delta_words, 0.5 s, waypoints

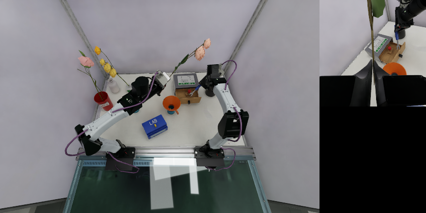R 280 745 612, 10 70 71, -73 -43 53, 16. L 12 563 480, 70 11 71, 64 34 -69, 4. Camera 962, -3 87 50, 100 3 0

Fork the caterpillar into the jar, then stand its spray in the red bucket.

R right 105 up 46 away 58 tipaway 22 cw 9 tipright 39 close 16 L left 149 down 20 away 47 tipnear 8 ccw 20 tipright 5 close 4
